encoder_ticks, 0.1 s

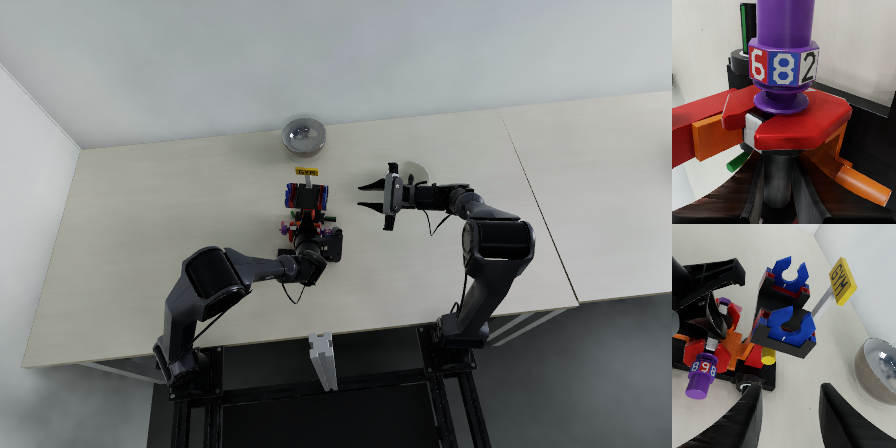R joints -5 100 -47 -94 -65 18, 350 -138 188, 35 85 -39, 89 -17 43, 32. L joints -63 117 -59 77 44 -29, 327 21 62, 73 6 -68, -68 13 -72, 16. Camera -156 -33 998, 47 -3 -88, -9 -100 -1
1994,3191,1513,976,1304,2252,32,1332,3382,1378,2929,2543,1717,16

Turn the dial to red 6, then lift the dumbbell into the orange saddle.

1994,3191,1513,976,1304,2252,32,1332,3383,1380,2933,2536,1714,0
